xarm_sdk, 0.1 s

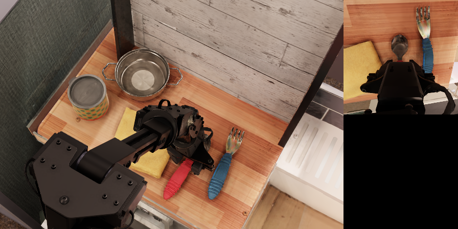R 278 -21 18, 2 -13 -99, -4 -99 13, 30. Camera 26 -142 835, 35 21 -91, 53 -85 0
arm.set_servo_cartesian([278.1, -20.9, 17.6, 172.5, -1.2, -2.0])
arm.set_gripper_position(516)

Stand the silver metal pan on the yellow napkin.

arm.set_servo_cartesian([278.2, -20.6, 18.4, 172.4, -1.1, -2.1])
arm.set_gripper_position(528)
